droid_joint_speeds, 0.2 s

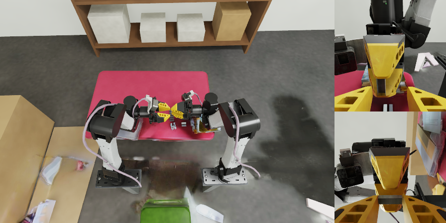R joints 13 108 32 70 -76 86, 287 -18 146, 1 100 -1, -2 -1 -100, 24. L joints -15 110 32 78 77 -2, 280 11 146, -3 -100 0, -100 3 3, 34. Camera -151 13 910, 49 0 -87, -2 -100 -1

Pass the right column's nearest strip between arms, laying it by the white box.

[0.00, 0.00, 0.00, 0.00, 0.00, 0.00, 0.87, -0.04, 0.02, 0.02, 0.00, -0.03, -0.02, 0.65]
